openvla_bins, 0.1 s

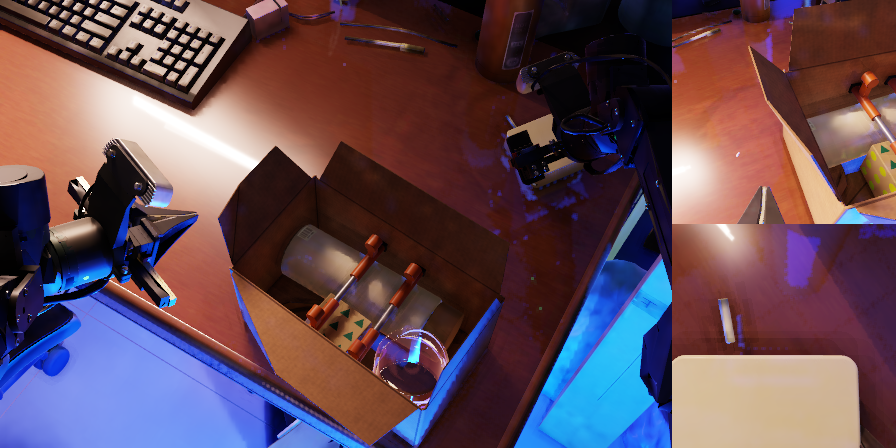R 266 -96 1053, -21 5 98, 91 -36 21, 78. L -150 -3 830, 72 -26 65, 62 66 -42, 0. Camera 874, -2 -52 -86

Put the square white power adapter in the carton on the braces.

128 128 128 128 128 128 109 128 128 128 128 128 128 0
